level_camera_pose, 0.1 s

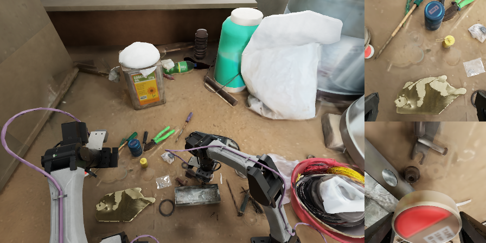R 120 833 356, 15 99 -7, 48 -1 88, 59. L -296 596 324, -1 88 48, 100 0 3, 90. Camera 916, 0 77 64, 100 1 0
R530708339515599493548499588059 L426649331499588548600500503090

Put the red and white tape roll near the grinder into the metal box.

R528705335510599491568500573051
